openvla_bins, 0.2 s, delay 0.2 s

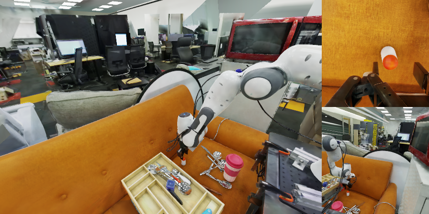R 167 348 927, 7 88 46, -67 38 -63, 56. Camera 907, -3 -87 -50

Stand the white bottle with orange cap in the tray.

128 140 137 128 128 128 162
